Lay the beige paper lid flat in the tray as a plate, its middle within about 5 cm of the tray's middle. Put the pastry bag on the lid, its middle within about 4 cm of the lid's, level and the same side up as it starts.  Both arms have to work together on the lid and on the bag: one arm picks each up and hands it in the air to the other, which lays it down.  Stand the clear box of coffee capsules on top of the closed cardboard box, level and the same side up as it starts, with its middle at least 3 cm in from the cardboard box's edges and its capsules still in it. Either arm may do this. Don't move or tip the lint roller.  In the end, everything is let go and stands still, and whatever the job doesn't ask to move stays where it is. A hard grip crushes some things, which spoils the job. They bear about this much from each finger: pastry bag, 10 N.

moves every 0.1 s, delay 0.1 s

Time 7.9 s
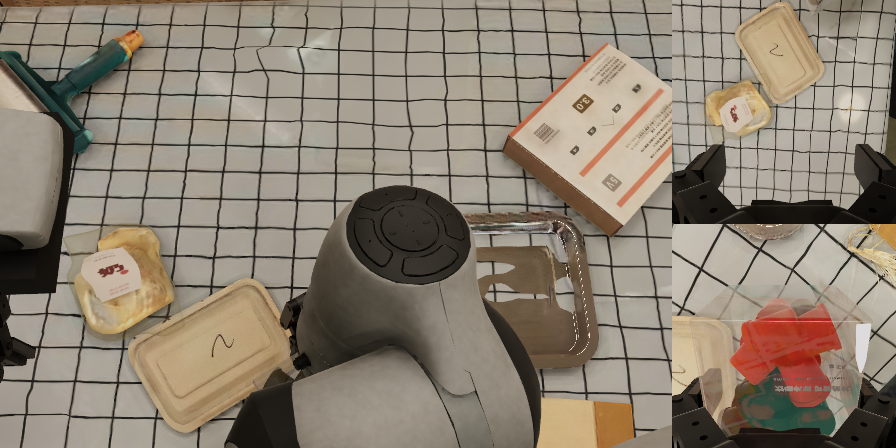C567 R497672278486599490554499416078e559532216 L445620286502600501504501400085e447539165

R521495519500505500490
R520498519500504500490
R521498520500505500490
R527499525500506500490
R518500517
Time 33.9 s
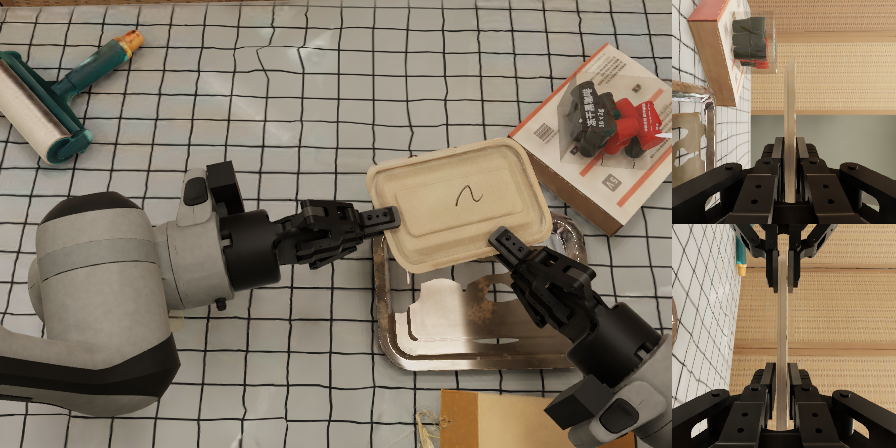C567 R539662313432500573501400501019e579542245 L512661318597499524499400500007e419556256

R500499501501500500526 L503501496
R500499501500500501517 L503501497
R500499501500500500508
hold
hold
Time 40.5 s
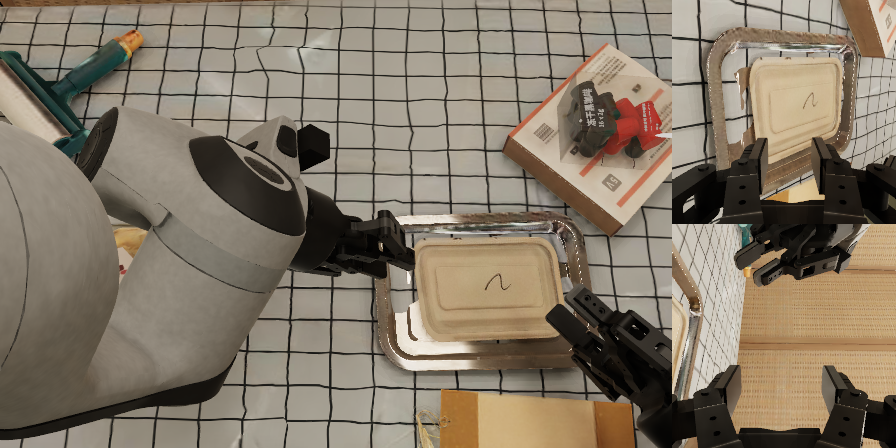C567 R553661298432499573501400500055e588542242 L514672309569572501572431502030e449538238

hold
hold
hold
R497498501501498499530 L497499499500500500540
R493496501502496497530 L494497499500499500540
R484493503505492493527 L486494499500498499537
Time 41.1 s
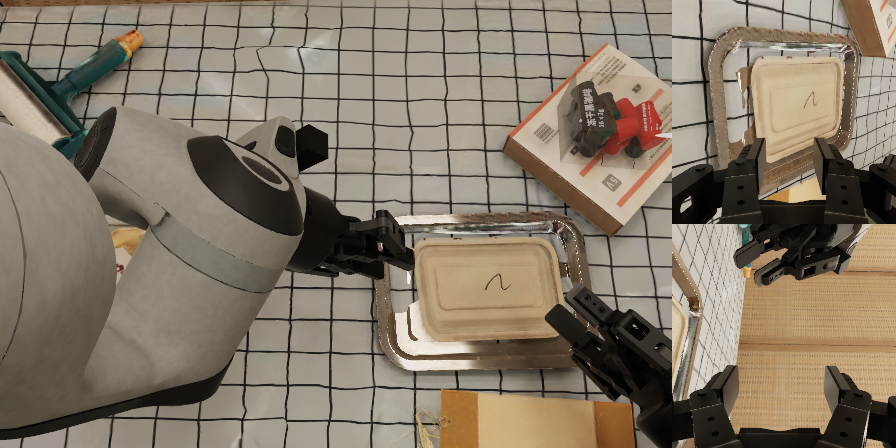C567 R552661298431499572500400499063e587541241 L513672309569572501572431503037e449538238

R478490503506489490518 L481492499500497499528
R474488504506487489509 L477492498501497499520
R474488504507486488500 L477492497501497499511
R474488504507486488500 L478491497501497498500
R474489504507486488500 L477491498501497498500
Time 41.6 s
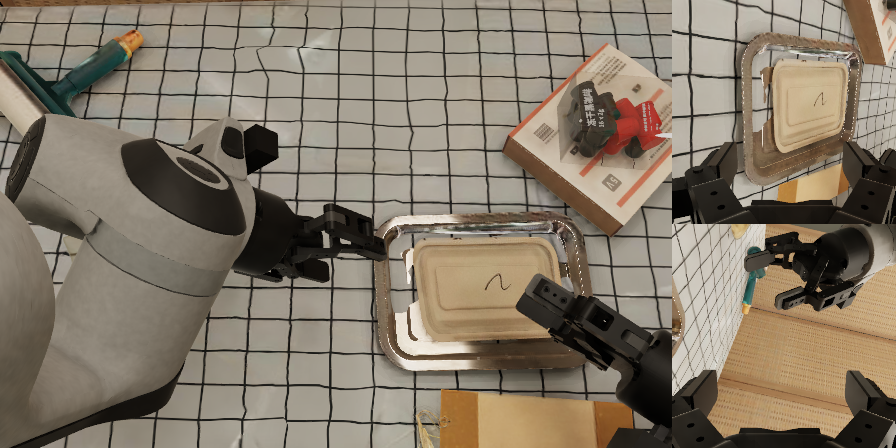C567 R540656300417505556484403484085e581536233 L503669308570571505571430506070e449535231

R474489504507487488500 L477491499501497498500
R475489504507487488500 L478491498501498498500
R475490504507487488500 L478491498501498498500
R475489504507486488500 L477491498500497499500
R475489504507486487500 L477491498500497499500
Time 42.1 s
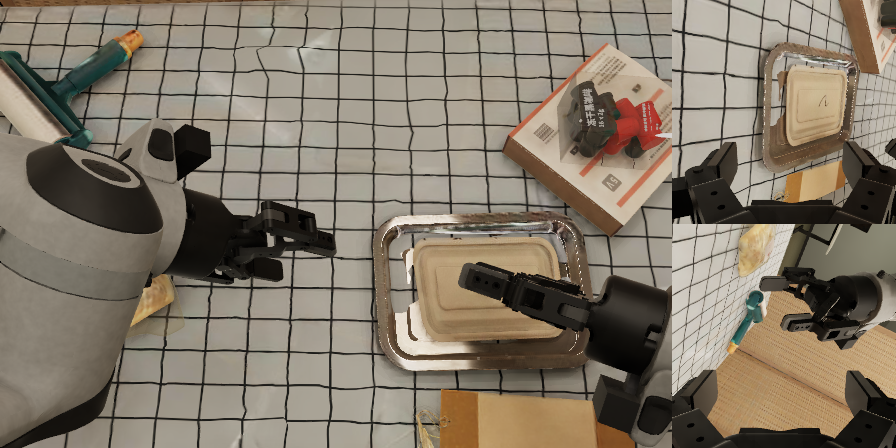C567 R524649302407518533470413462085e574533222 L489664307572569510568427510070e449533223

R475489505506487487500 L477491498500497499500
R476489505506487488500 L477492498501497499500
R476489504507486488500 L477492498501497499500
R477490505507487487500 L478491497501498498500
R476489505507487487500 L477491498500498498500
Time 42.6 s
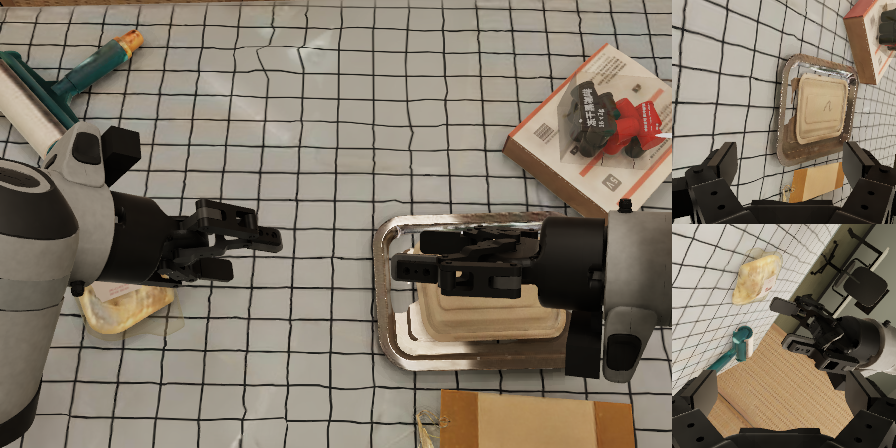C567 R512644303407533514465425443085e571531216 L478660306572567514566426513070e449532218

R475489504507487487500 L476491498501497499500
R477490505507487488500 L477492498501497499500
R478496506507487488500 L478496497501497499500
R477502506507487487500 L477501498500497498500
R476511507507487487500 L476507499501497499500
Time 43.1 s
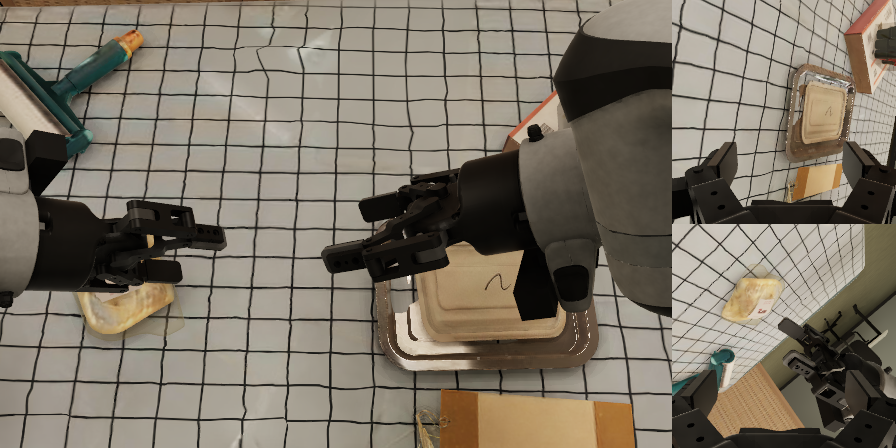C567 R498640305414552498467443425085e567531215 L466657305573566519563424516070e449531214

R476515507507487487500 L477511499501498499500
R477518508507487487500 L477513500501498499500
R477518509508487487500 L477514500501497498500
R476517508508487488500 L477513501501497498500
R477517508508487488500 L477513500501497499500
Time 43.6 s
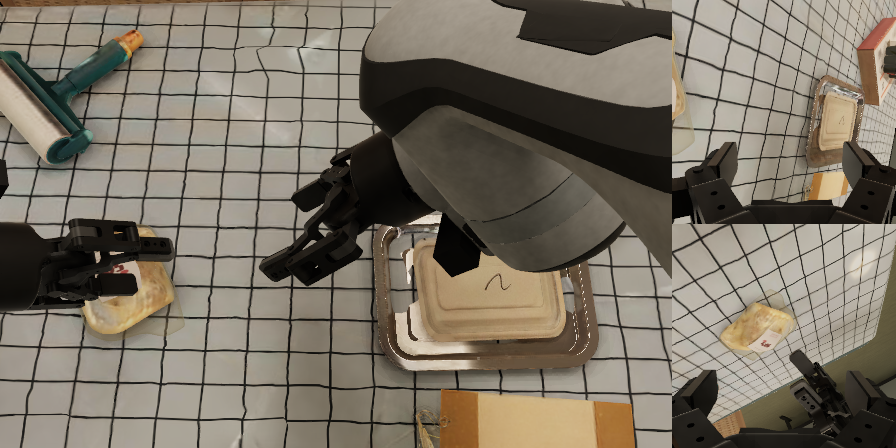C567 R484648307430570487478461411085e562534225 L454662304574563524560423519070e442532219

R477516508508487488500 L477512500500498499500
R477516509507488487500 L476513500501497499500
R476516508508488487500 L476514500501497498500
R476516509508487487500 L477514500501497498500
R476516509508487488500 L477513500501498499500
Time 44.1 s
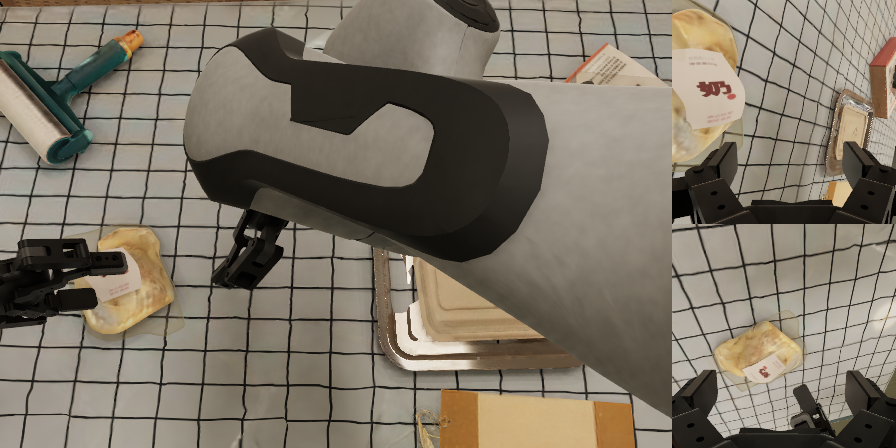C567 R471657309451585483495478403085e554539235 L441669303574561528557421522070e434534225

R477516510508487488500 L477512500501498499500
R477516510508488488500 L476513500501497499500
R476515510508488488500 L477513500501497499500
R477513510508488488500 L478513500501497499500
R481511509507490489500 L481511500
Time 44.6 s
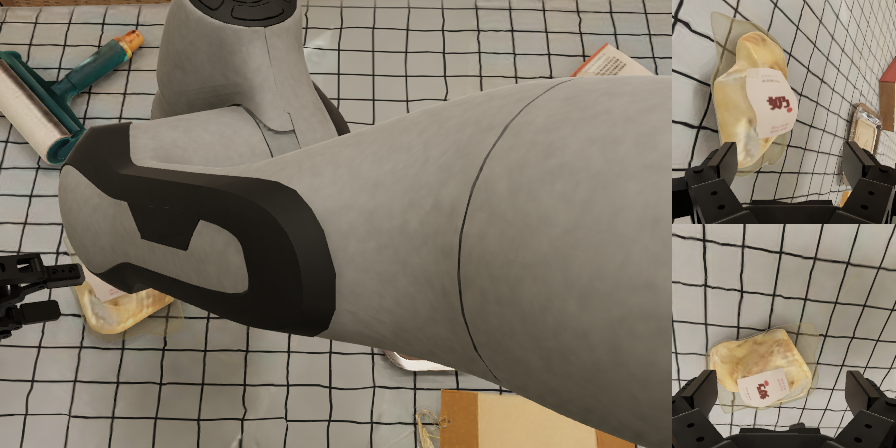C567 R458667312474596487517491402085e544547243 L429676302573560533554420525070e426538230

R487507508505493492500 L485508500500499499500
R489506507504494494500 L488506501500499499500
R492505507504495495500 L491505501
R491504506504496496500 L492506501501499499500
R493502504503496497500 L493505501
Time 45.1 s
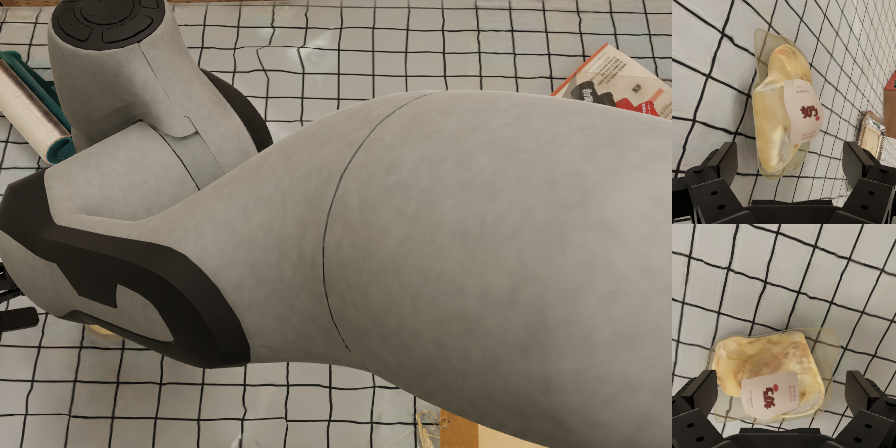C567 R451672314488599492530496405085e536553246 L423679301573559535553419526070e421541232

R495501505502497497500 L493504501
R497501505502498498500 L495502501
R495501504502498498500 L496502501500499500500
R495501503502498497500 L495503500
R494501504502497497500 L494504501
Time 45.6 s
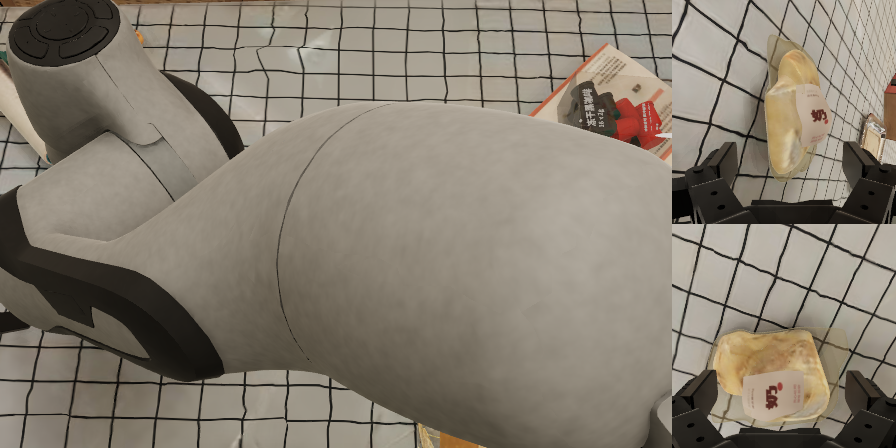C567 R448674314492600494535497406085e532555247 L420680301573558536552419527070e418542233

R497500504 L496503501
R500499504 L499502501
R502497504
R501497502
R500497502
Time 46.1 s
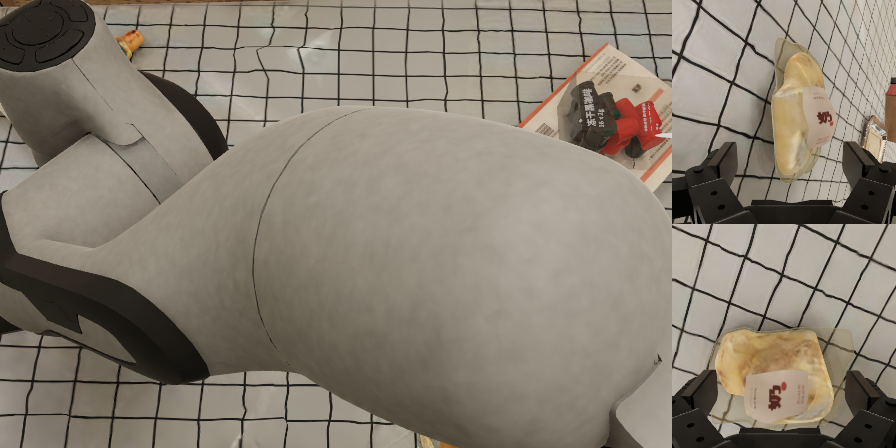C567 R447674315495600495537498407085e531557247 L419681301573558536552419527070e417542234

R500497502
R501498501
hold
hold
hold
hold
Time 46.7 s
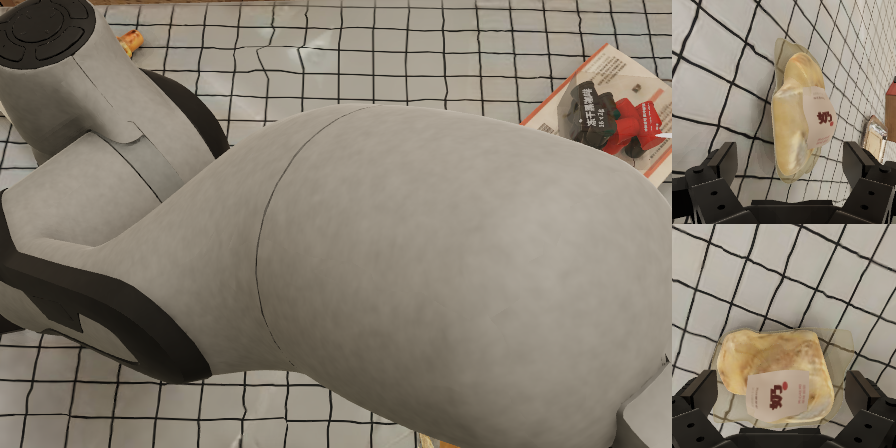C567 R447674315495600496537498407085e531557247 L419681301573558536552419527070e418542234

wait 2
R501504501501500500460 L502502502
R503508503500500500460 L503503502499499502500
R508516505500500501460 L507506504498499504500
R511522508500500501469 L511508505497500506500
R510526507500500502478 L514509507497500507500
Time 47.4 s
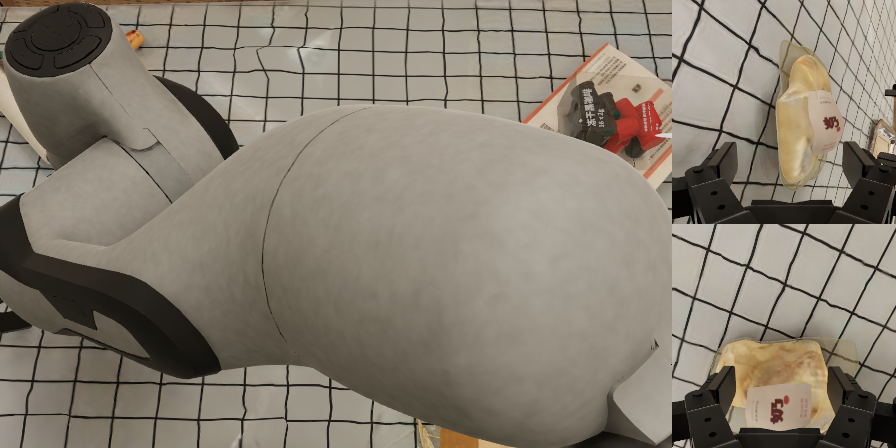C567 R450678317494600496537498407057e531558248 L421684302571561535555421528070e419542235

R508527505499500501488 L513509507497499507500
R504524504 L513508506497499506500
R502522503 L513507506497499505500
R498518502 L514504507498499503500
R498516501 L514502507
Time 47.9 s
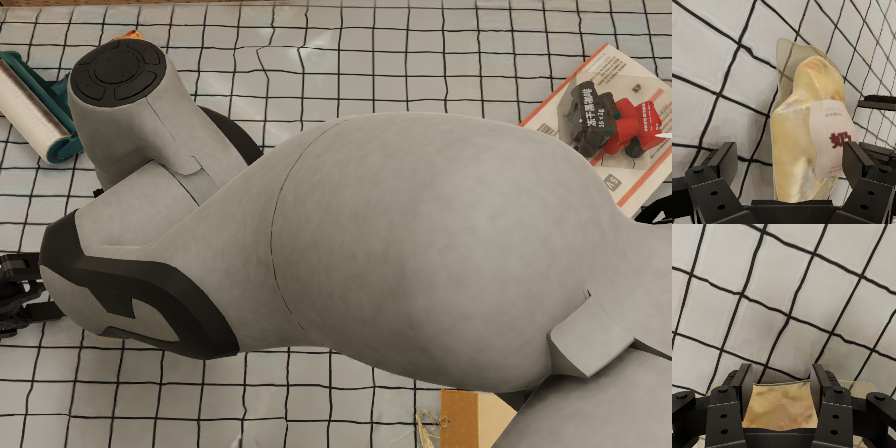C567 R453692319493600495537498407040e530563253 L428688307563571532563429533070e423542238

R499511501 L513500506
R499508501 L512500506
R499503501 L512500506
R499501501 L511500506
L510500505
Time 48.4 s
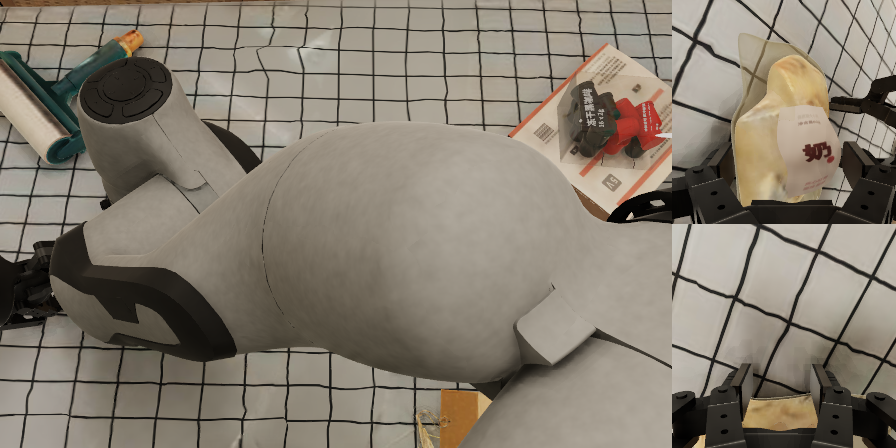C567 R453695319493600495537498407040e528565254 L435688310563571532562429533070e425542240

L510500505
L510499505500500499500
L508498505501500497500
L505496503504500492500
L503494501507500487500
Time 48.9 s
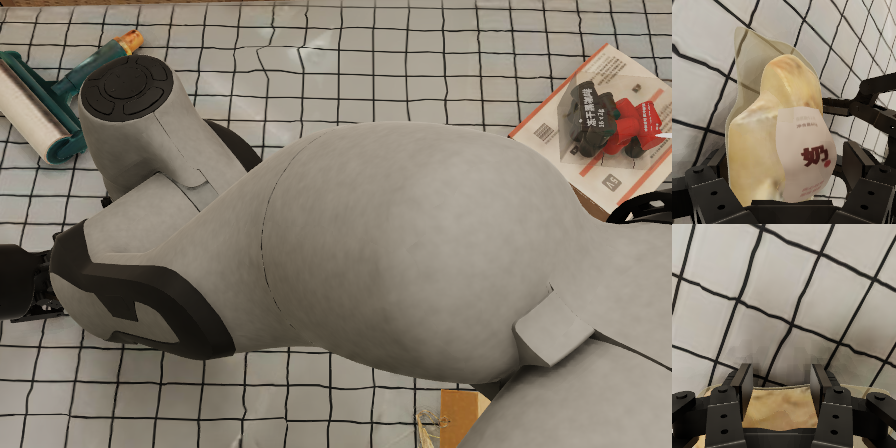C567 R453695319493600495537498407040e528565254 L439688312566567534559426531070e424544241

R498501499 L498494499508500484500
L497494499509500483500
L495496499508500484480
R502500502 L494497497507501485480
L495497498504501491483
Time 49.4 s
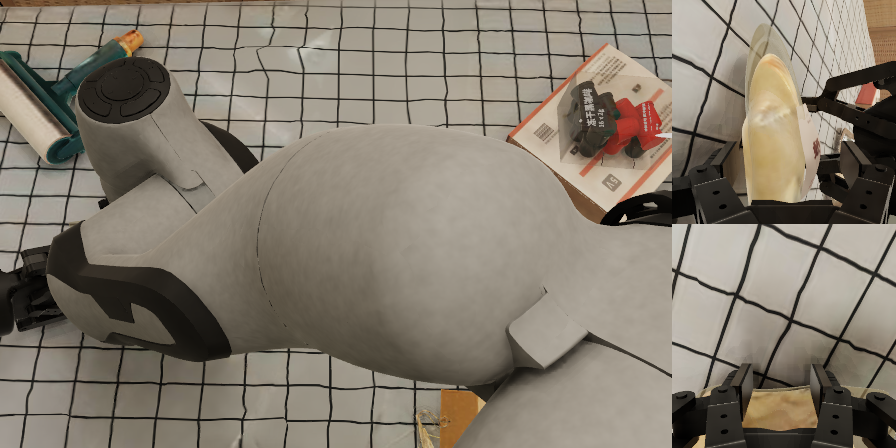C567 R453695319493600495537498407040e528566254 L438686311581540542535408519058e414549243

L497497499503501494492
L499497499502501496500
L499498499502500496500
L498500499
hold
